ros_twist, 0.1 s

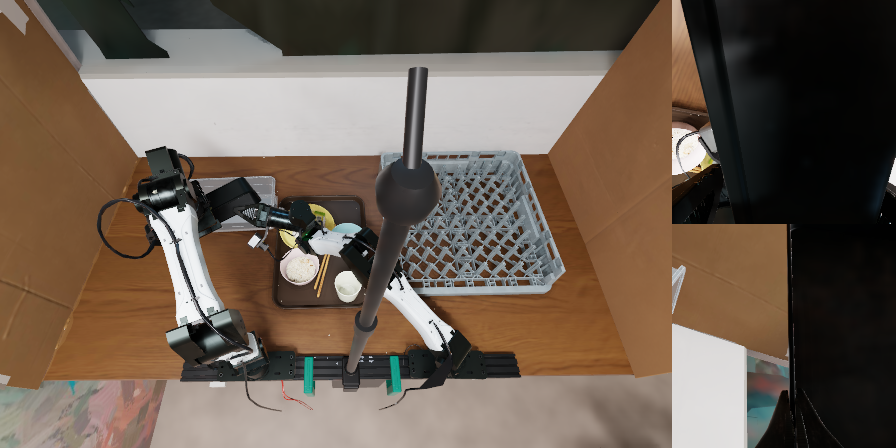R 393 316 197, 11 96 25, -56 -15 81, 3. L 299 356 324, 44 12 -89, 78 46 44, 70. Camera -140 43 1006, 51 0 -86, -1 -100 0

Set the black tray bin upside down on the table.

right_twist: {linear: {x: 0.000, y: 0.000, z: 0.000}, angular: {x: 0.00, y: 0.00, z: 0.00}}
right_gripper: {position: 0.000}
left_twist: {linear: {x: 0.000, y: 0.000, z: 0.000}, angular: {x: 0.03, y: 0.01, z: 0.02}}
left_gripper: {position: 0.028}
